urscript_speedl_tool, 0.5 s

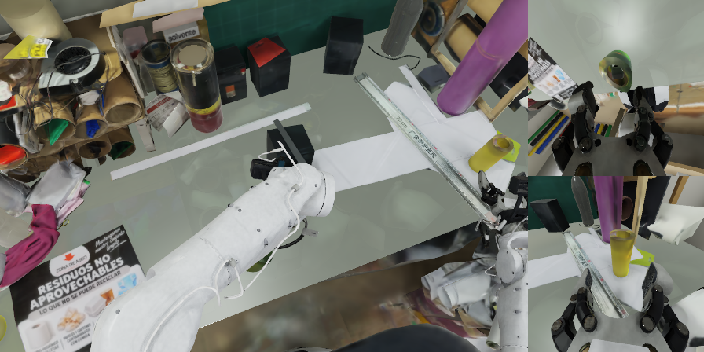R 602 889 421, 7 9 99, 100 0 -7, 91. L -5 824 258, -26 96 6, 97 26 0, 65. Camera 990, 0 91 42, 100 0 0

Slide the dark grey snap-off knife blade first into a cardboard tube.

speedl(in_tool([0.001, 0.000, 0.001, 0.00, 0.00, 0.00]), a=5) # right
rq_move(64) # right
speedl(in_tool([0.001, 0.006, 0.035, 0.02, -0.01, 0.11]), a=5) # left
rq_move(119) # left
